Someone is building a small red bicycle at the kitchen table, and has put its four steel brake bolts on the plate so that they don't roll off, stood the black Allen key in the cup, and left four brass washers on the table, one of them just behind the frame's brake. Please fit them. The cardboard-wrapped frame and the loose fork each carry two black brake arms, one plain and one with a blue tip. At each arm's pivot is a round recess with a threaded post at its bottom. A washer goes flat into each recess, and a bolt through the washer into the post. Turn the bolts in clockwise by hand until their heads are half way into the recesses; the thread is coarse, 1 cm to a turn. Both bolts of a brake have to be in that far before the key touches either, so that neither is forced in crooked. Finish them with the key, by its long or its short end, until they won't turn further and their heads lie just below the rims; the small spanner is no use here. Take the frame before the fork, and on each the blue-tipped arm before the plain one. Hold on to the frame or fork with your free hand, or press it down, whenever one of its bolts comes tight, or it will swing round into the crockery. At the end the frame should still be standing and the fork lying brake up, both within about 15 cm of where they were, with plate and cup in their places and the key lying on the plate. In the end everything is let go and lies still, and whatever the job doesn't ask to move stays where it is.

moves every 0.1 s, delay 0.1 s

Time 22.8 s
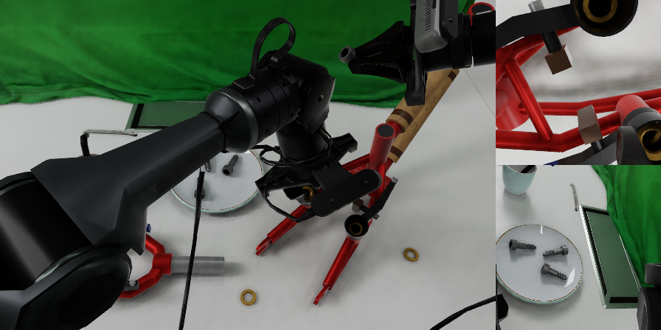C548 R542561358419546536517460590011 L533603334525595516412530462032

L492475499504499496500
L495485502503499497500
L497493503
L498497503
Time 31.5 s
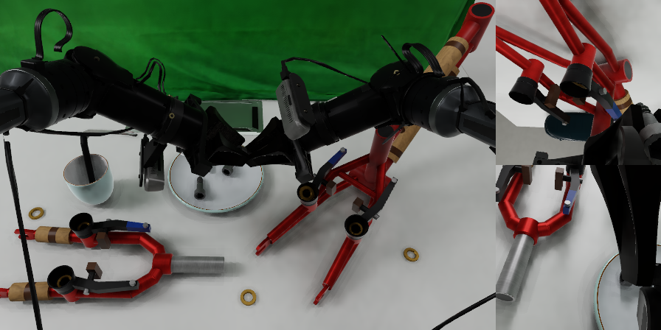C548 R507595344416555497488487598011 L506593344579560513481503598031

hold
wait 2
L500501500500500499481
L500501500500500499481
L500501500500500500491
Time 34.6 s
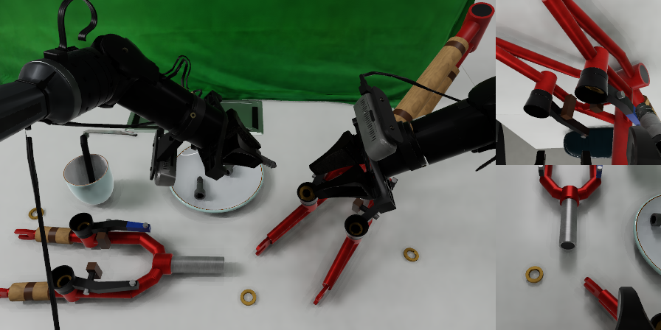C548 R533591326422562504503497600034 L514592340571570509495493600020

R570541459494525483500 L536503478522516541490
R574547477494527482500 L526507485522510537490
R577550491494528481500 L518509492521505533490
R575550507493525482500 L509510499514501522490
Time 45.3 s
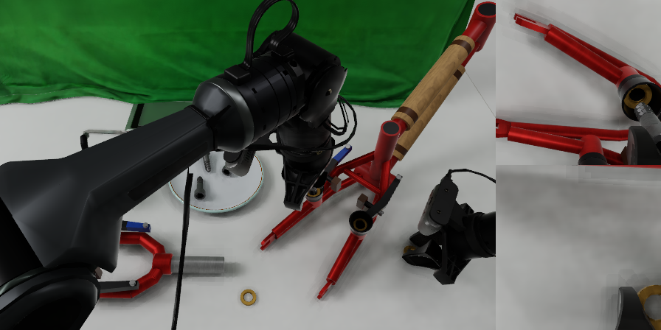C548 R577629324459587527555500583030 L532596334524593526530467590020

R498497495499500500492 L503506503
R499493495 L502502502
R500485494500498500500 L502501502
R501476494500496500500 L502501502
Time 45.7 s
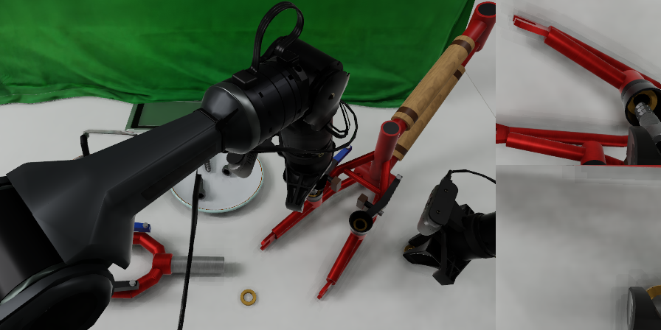C548 R577629324459587527556501583023 L532598334523594525530468590020

R495467495503484495506 L502500502
R490461497506474491500 L502500502
R486456499510461483500 L502501502
R483453498512453478500
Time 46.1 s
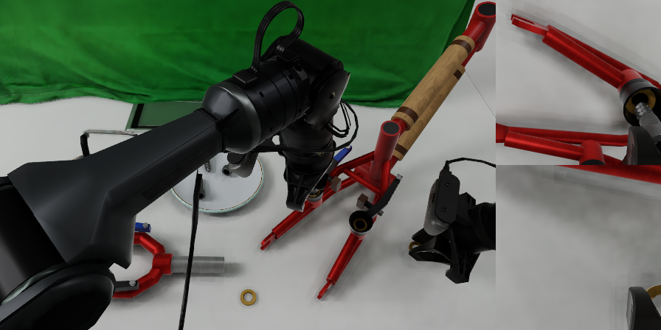C548 R575621322461589521539496592023 L532598334523594526530468590020

R488448498514449471500
R494444499515448467500
R502435502517451462500
R508427505518455459500
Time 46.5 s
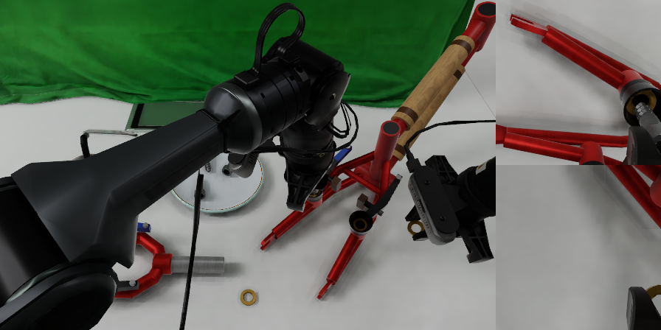C548 R570606322479596517477479595023 L532598335523594525530468590020

R513421507520463460500
R516417508521470462500
R515431506517481472500
R513446503514489480500
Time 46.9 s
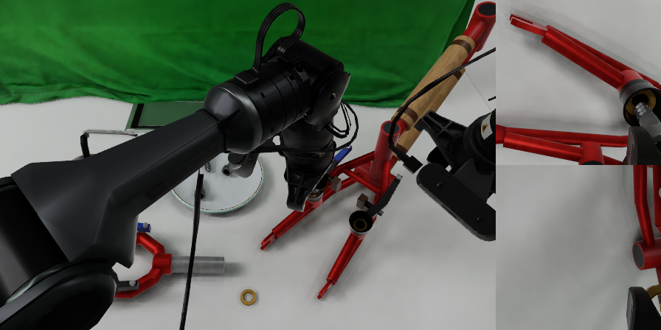C548 R571583325509594534431481569023 L532598335523594525530468590020

R510467501508495489500
R508479500505499495500
R505485499504500498500
R504487499503501499500
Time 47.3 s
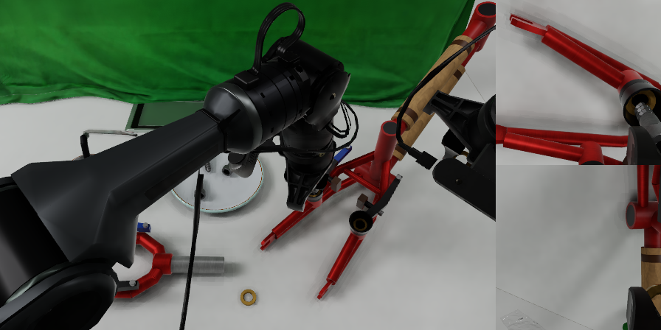C548 R573575326517589541423486563023 L532598335523594525530468590020

R504488499503501500500
R504488499503501500500
R504490499
R503494500
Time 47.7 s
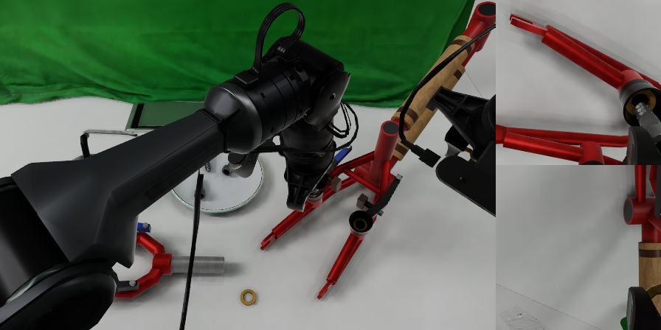C548 R573573326517589543423485562023 L532598335523594525530468590020

R502497500
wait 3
L500501501
L501503501
L501505502
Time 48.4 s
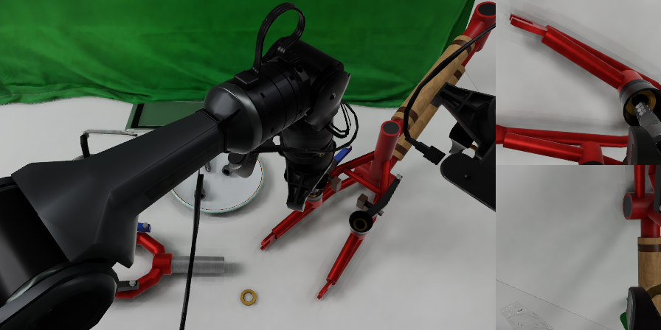C548 R574572325518588544423484562023 L532598335523594526530468590020

L502506502
L501506501
L501506501
L501506501499500501490
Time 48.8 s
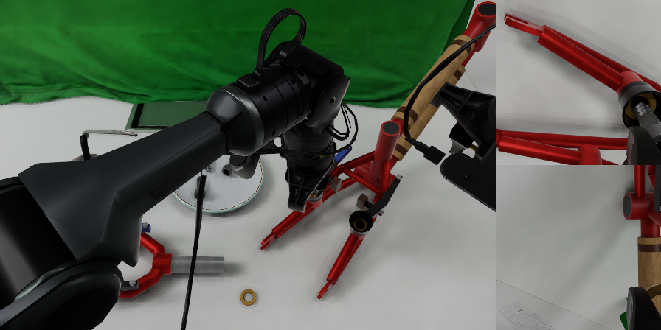C548 R574572325518588544423484562023 L533599336523594526530468590020

L500507500
L500506500
L500505500
L500506500
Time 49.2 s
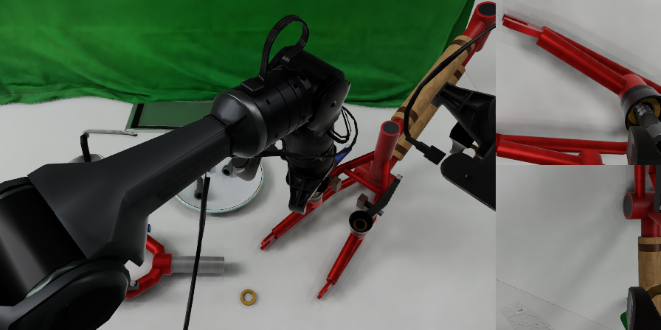C548 R574572325518588544424484562023 L533601336523594525530468590020

L501505501
L501506501
L502507502499500501490
L503508503498500502490
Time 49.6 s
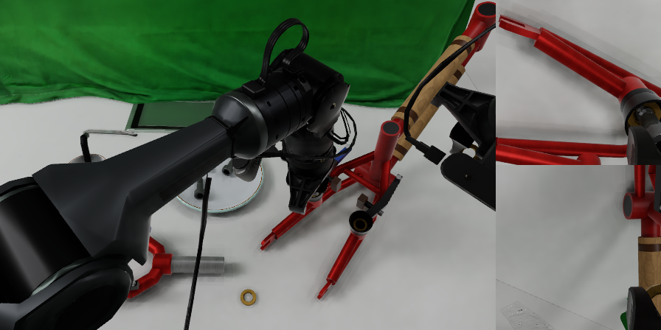C548 R574572325518588544424484562023 L534602337523594525530468590020

L502506502
L502503501
L501501500
hold
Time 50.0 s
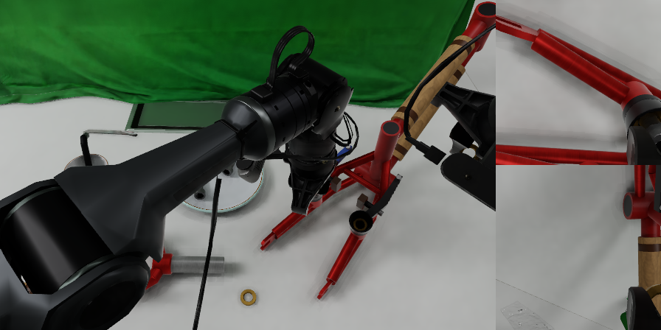C548 R574572325518588544423484562023 L534605338521595524531470590020

hold
hold
hold
L500500500500500500514
L501500500500500500507
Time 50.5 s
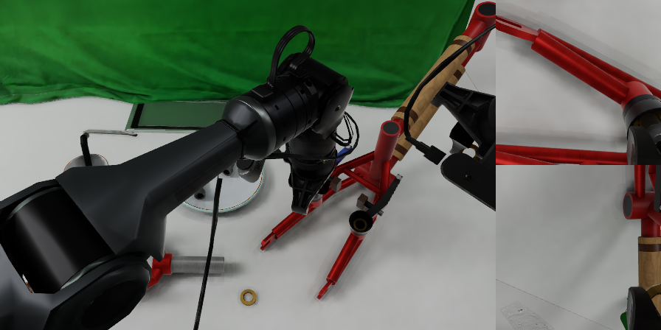C548 R574572325518588544423484562023 L534605338521595524531470591022

hold
hold
L499503499
L499502499
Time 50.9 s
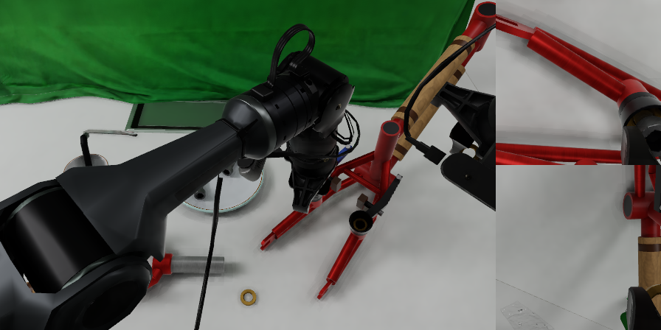C548 R574572325518588544423484562023 L535604338522595524530470590027

L499502499
L498500499
L497498499
L497498499
L497498498
L497498498499500501487
L497498498499500501487
L497498498499500501494
L498498499500500501495
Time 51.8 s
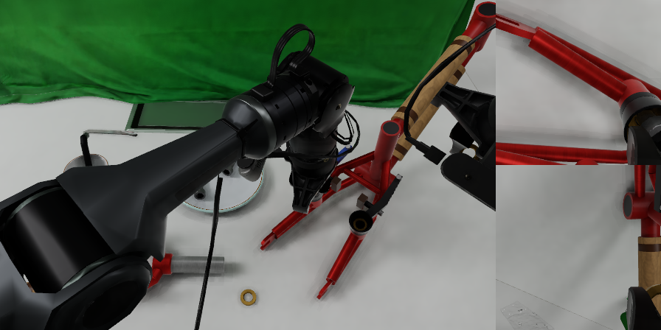C548 R574572325518588544423484562023 L535604338522595524530470590020

L498498499500500500495
L498501499505522507505
L499505500510544513500
L499508500513559517500
L499510500514565519500
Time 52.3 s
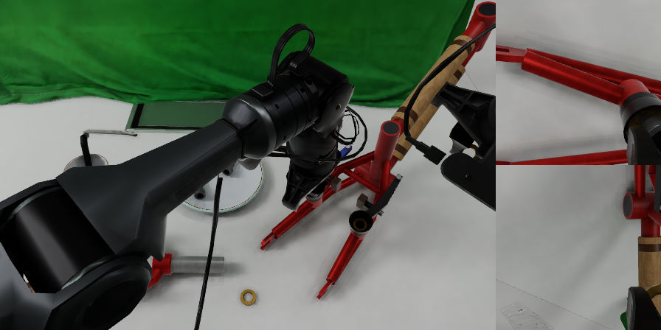C548 R574572325518588544423484562023 L535604338521595524557468576020

L499511499514567520500
L499510500514567519500
L499510500514568519500
L500510500514568519500
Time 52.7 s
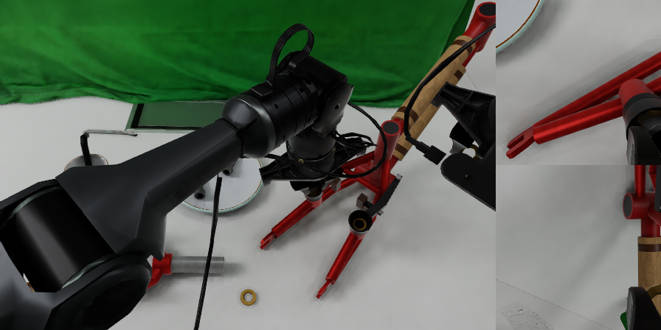C548 R574572325518588544423484562023 L534605338520595523597477511020

L501510500514568519500
L501510500515569519500
L502510498515572519500
L503510496515572519500
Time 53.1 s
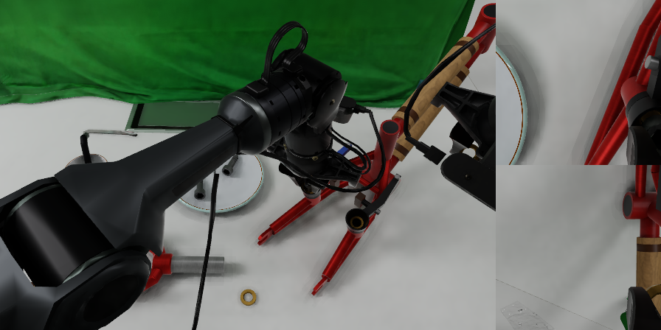C548 R574572325518588544423484562023 L533605339520596522581497441021

L504510496515573519500
L505511495515573519500
L505511495515572518500
L506511494515573519500
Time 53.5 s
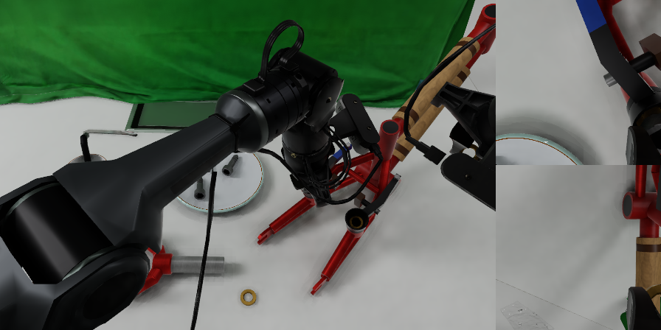C548 R574572325518588544423484562023 L532605340519595523516520403021

L506511493515572519500
L506512493515572518500
L507512492515573519506
L506512491515572519500
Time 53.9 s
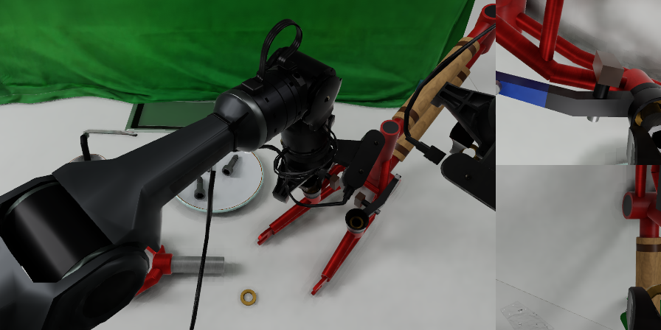C548 R574572325518588544423484562023 L532605341520595525440531426021

L505506491510549513500
L505499490505527507500
L504499490501511503514
L504500490500506502513
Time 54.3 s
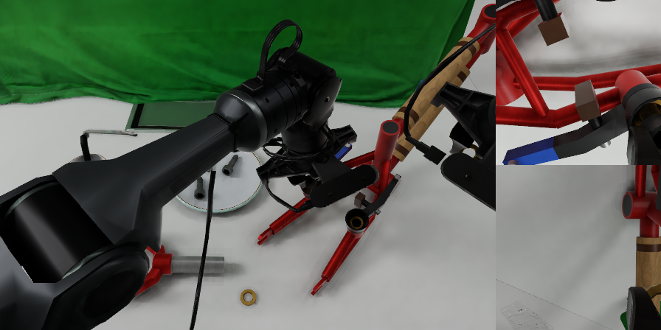C548 R574572325518588544423484562023 L533605341521594525410529467023

L504500491499503501506
L502499493
L502500495
L502500496
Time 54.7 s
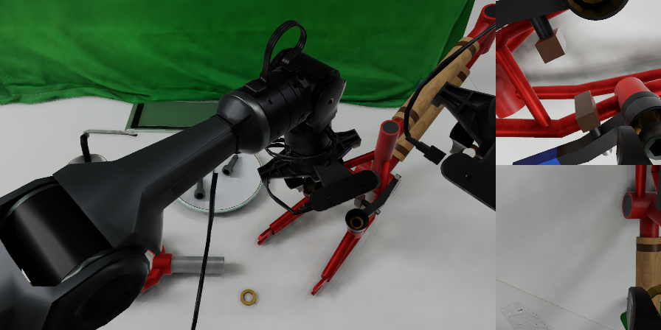C548 R574572325518588544423484562023 L534604340521595525408527471032

L502500496
L502500496
L502500496
L502500497
L501500498
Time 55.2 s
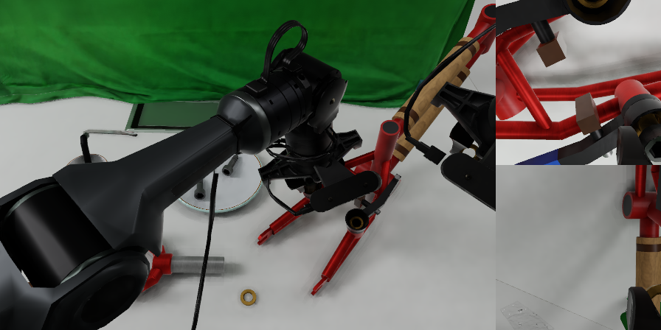C548 R574572325518588544423484562023 L534604339521595524408528471032

hold
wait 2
L499501500494479495500
L499501501489458489500
L499501501485442485500
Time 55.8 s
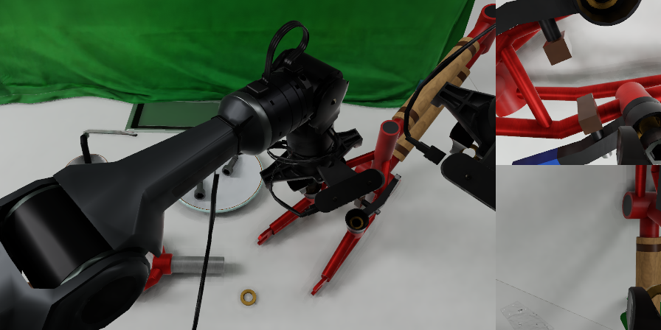C548 R574572325518588544423484562023 L534604339521595524413529460032

L499500502484437483500
L499501502484435483500
L499500502484435483500
L500500503484434483500
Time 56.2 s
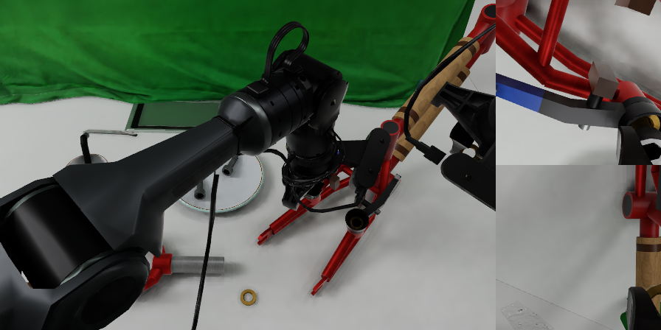C548 R574572325518588544423484562023 L534605338520595523466528410032

L500500503484434483500
L500499503485434483500
L501499504486435483500
L501499504486435483500
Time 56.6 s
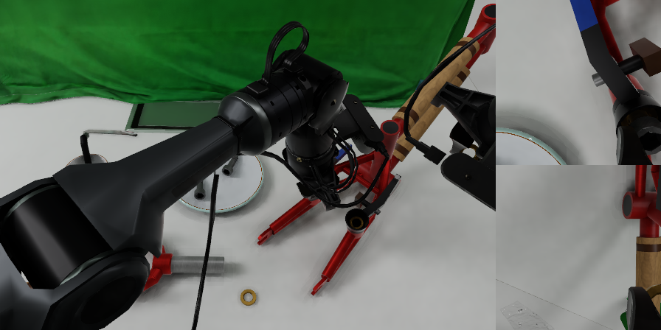C548 R574572325518588544423484562023 L534605338520596521542511410032

L501499504486435483500
L501499504487435483500
L501499505487435483500
L501499505487435483500
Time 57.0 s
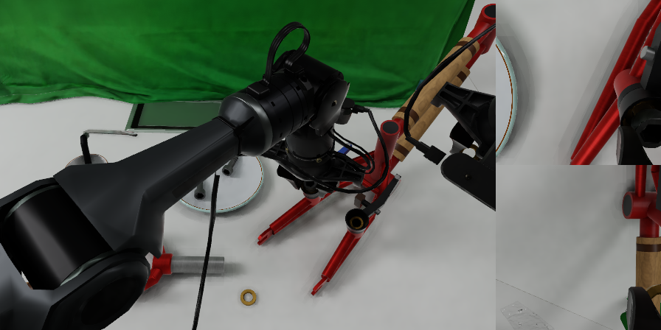C548 R574572325518588544423484562023 L534605337520596520592488464032

L501498505487435483500
L501498505487435483500
L501498505487436483500
L501498505487436483495
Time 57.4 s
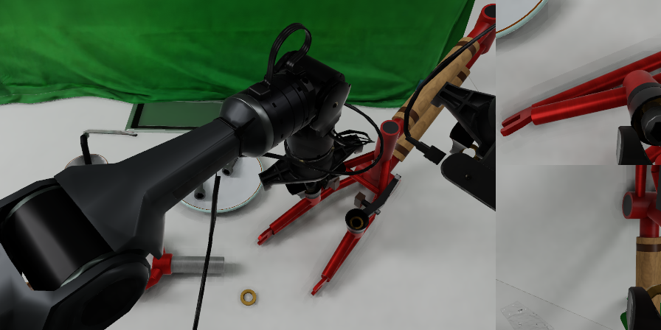C548 R574572325518588544423484562023 L534605337521596521588472539032

L500498506487436483495
L500498506492457488500
L500499505497478494500
L499499505501493498486
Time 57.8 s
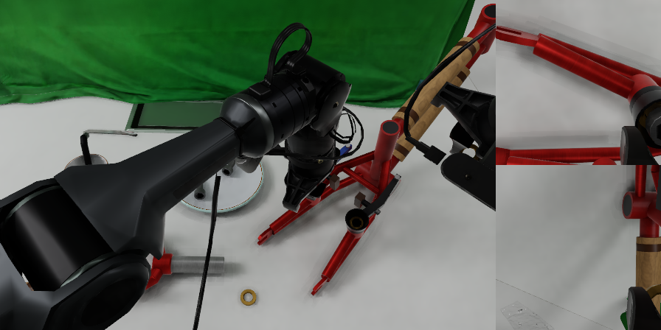C548 R574572325518588544423484562023 L534605337522595522543470585028

L499499505501498500486
L498500503501499501494
L497500503501499501495
L497500503501499501495
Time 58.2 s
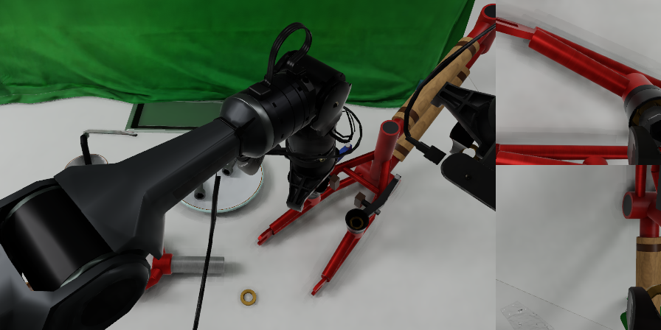C548 R574572325518588544423484562023 L535604338523594523540469586020

L498500503501500501495
L498504502505521507505
L497507502510542513500
L498509501513558518500
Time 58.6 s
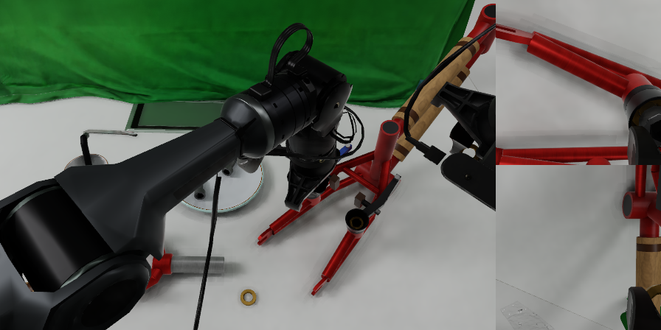C548 R574572325518588544423484562023 L535604338522595523550468581020

L499512501514564519500
L499511502514566519500
L500510503514566518500
L501510503514566518500
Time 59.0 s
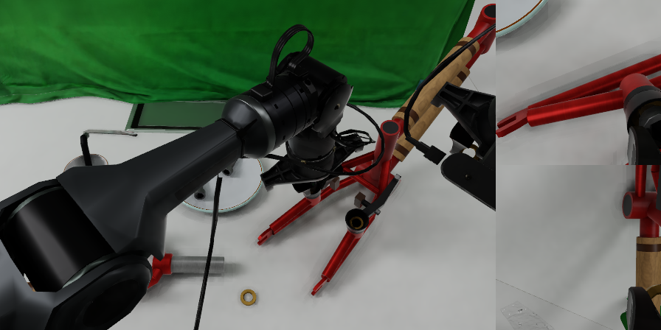C548 R574572325518588544423484562023 L534605338520595522594475523020

L501510502514566517500
L502510502514567517500
L503510502514567516500
L504510502514568516500
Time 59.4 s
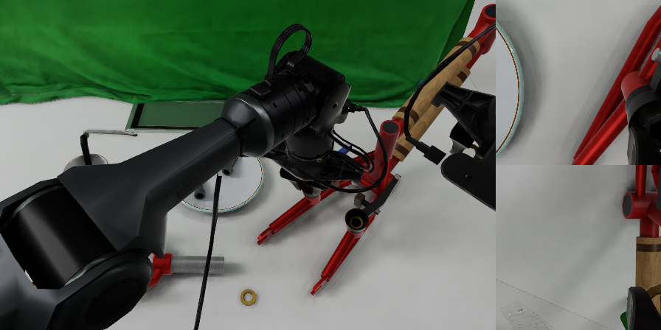C548 R574572325518588544423484562023 L533605338518596522587495451020

L505510501514568516500
L506510500514568515500
L507510499514568515500
L508510498513568515500
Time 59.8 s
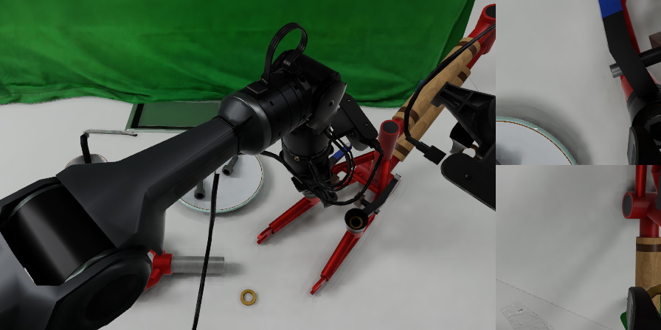C548 R574572325518588544423484562023 L532606340517596523529518406020

L508510496513568515500
L508511495513568515500
L508511494513568515500
L508511493512568516500
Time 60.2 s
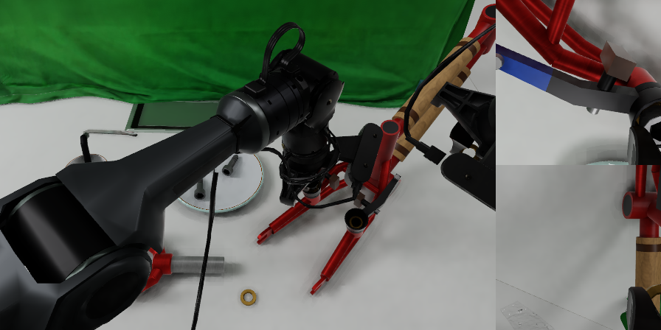C548 R574572325518588544423484562023 L532605341518595525454531417020

L507512492512568517500
L507505491508546511500
L506498491503525505500
L505499490499510501514
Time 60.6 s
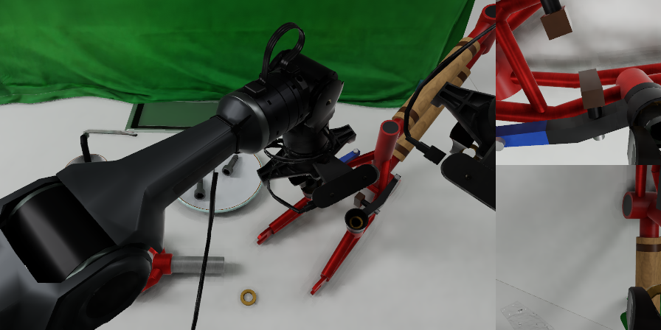C548 R574572325518588544423484562023 L533605342520594527411529465020

L504500490498506500513
L505500491498504499508
L506499494
L506499495
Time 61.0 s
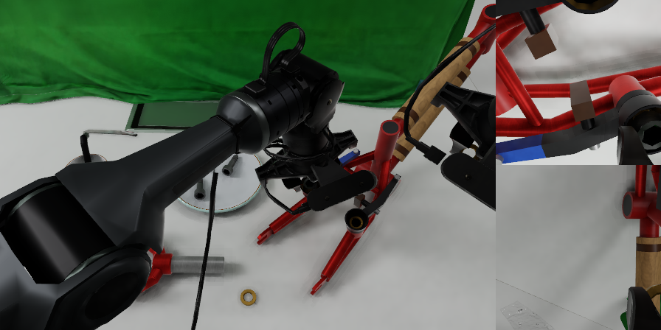C548 R574572325518588544423484562023 L533605340519595525408526470032

L505499495
L505499497
L503499498
L502500500
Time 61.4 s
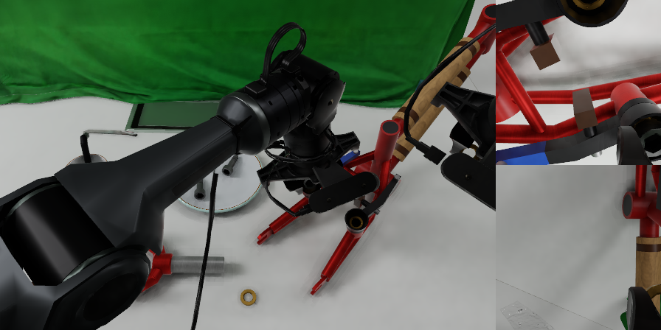C548 R574572325518588544423484562023 L533605339520595523408527470032

hold
hold
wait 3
L501499501
L500499501
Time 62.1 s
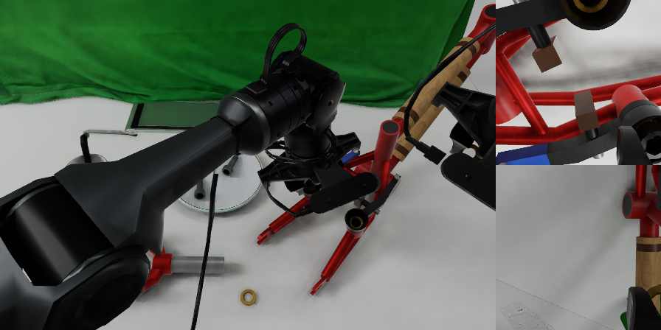C548 R574572325518588544423484562023 L534605339521595523408527470032

L500499500
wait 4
L500500502496481495500
L499501503491462490500
L499501502487448487500
L499501502485443486500
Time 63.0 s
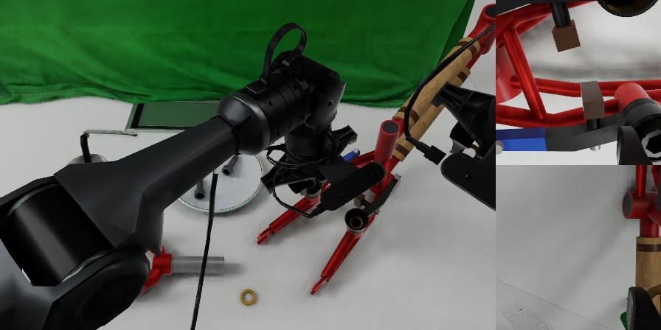C548 R574572325518588544423484562023 L534605339521595523420530448032

L499501502485441485500
L499501501485441485500
L500504502485441485495
L500507502485441486495
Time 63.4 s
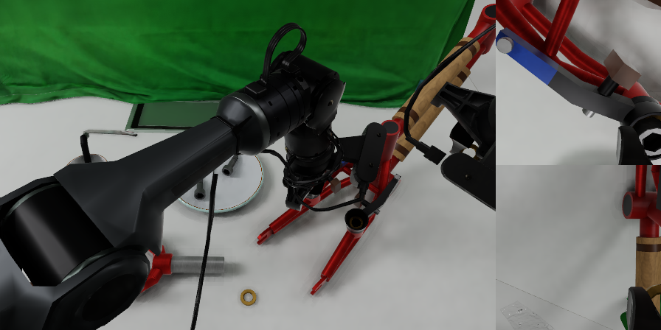C548 R574572325518588544423484562023 L534605339520595523474528407031

L500507502490460491500
L500506502495479496500
L500506502498493499486
L500505502500497500486
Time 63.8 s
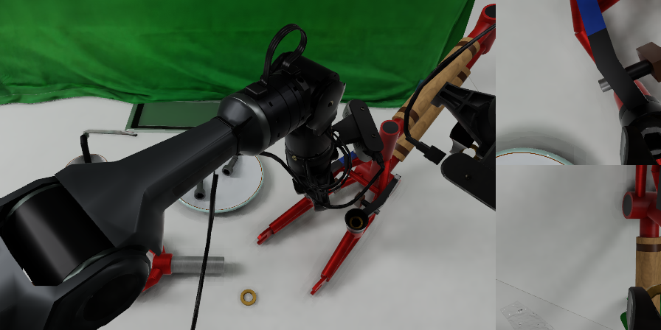C548 R574572325518588544423484562023 L534606339520595522517519403024

L499505502500498501494
L499505501500499501495
L500505501500499501495
L500505501500499501505
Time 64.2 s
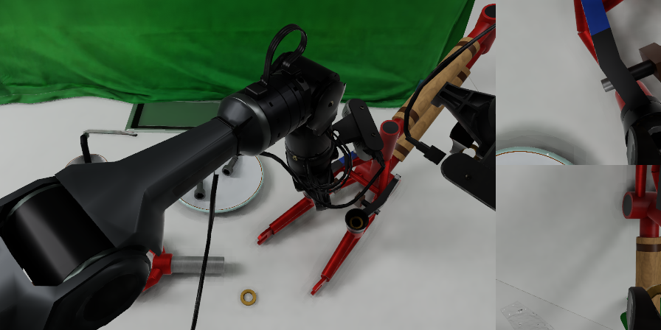C548 R574572325518588544423484562023 L534606339520595523518519404020

L500505501504518506507
L500505501508538510500
L500505501512553514500
L500505501513557515500
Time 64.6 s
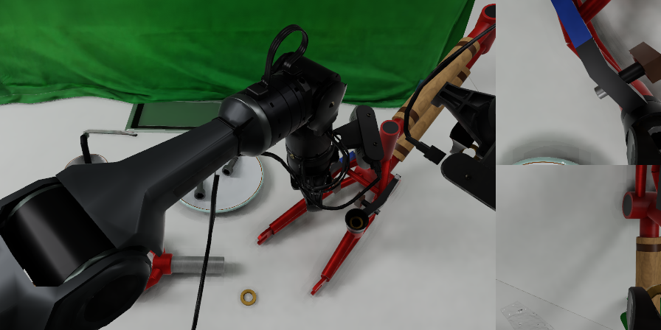C548 R574572325518588544423484562023 L534606339520595523494525403020

L500505501513558515500
L500505500514559515500
L500505500514560516500
L500505499514560516500
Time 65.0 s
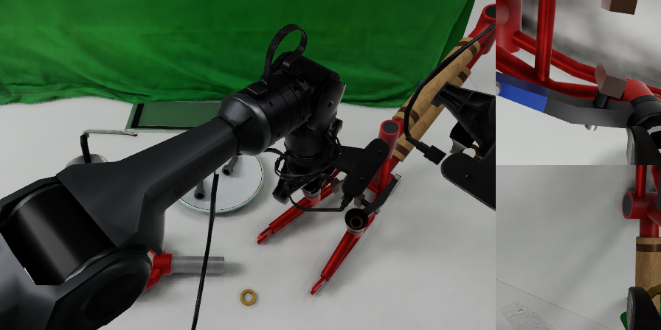C548 R574572325518588544423484562023 L534605340520595524435532431020

L500503498509541511500
L499501498504521506500
L498500498501507502515
L498499497500503501515
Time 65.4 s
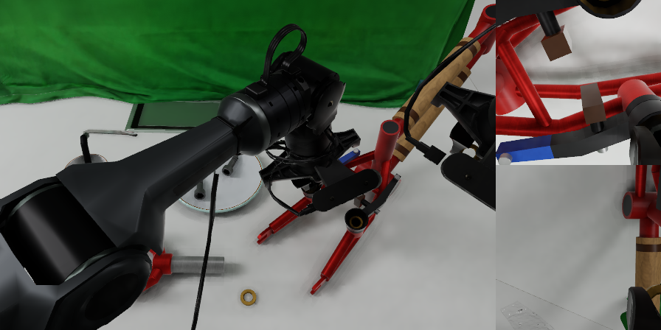C548 R574572325518588544423484562023 L534605340521594525410529468021

L498499497499502501508
L498498498
L499498498
L499498497
L499498497
L499498498
L498498498
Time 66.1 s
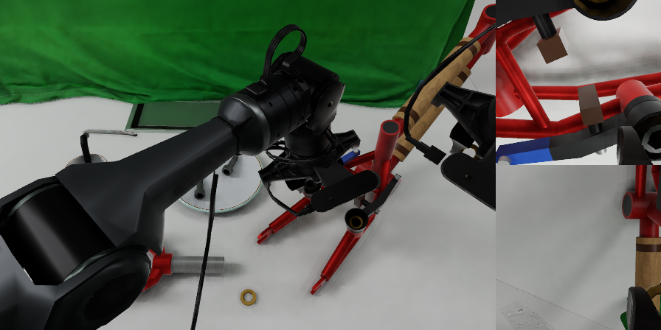C548 R574572325518588544423484562023 L534606340521595525409528469032

L499498498
L499498499
L499498499
L499498500
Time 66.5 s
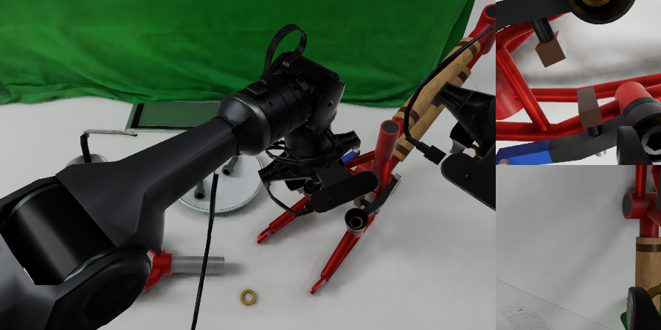C548 R574572325518588544423484562023 L534606340521595524409528470032

L500498501
L500498501
L500498501
hold
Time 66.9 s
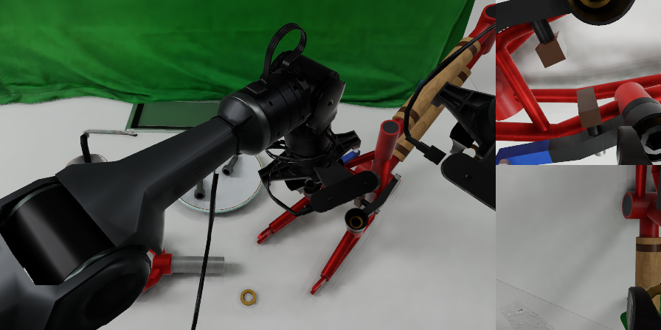C548 R574572325518588544423484562023 L534605339521595524409528470032

hold
L499497500
L499495499501500499500
L496491499502497498500
L494488499502494498500
L484492506502477497500
L476498514503462496500
L466505520504446494500
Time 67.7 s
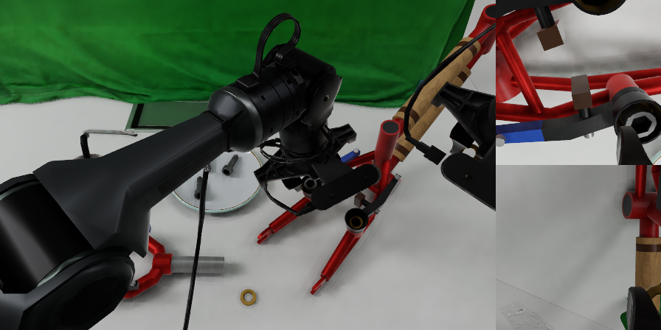C548 R574572325518588544423484562023 L531602339519594527414529457032

L461509522506437491500
L458510521509434488500
L458511520512434486500
L460511517514437482500
